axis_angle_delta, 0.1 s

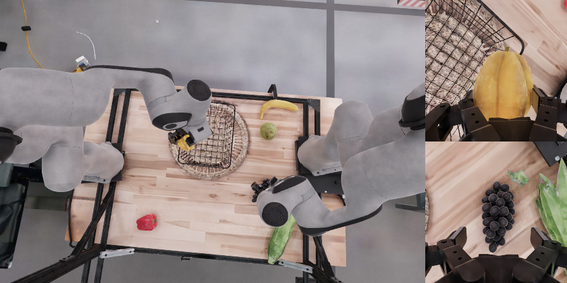R -166 -217 113, 14 -15 -98, -71 -71 0, 85. L 65 106 204, -18 24 -95, -48 82 30, 62. Camera -143 2 1130, 20 -1 -98, -4 -100 0

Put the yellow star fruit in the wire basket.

right position: 0.0 0.0 0.0; rotation: -0.14 0.15 0.98 0.1; gripper: 8.5
left position: -1.8 -2.7 0.0; rotation: 0.73 -0.43 0.54 2.0; gripper: 2.3
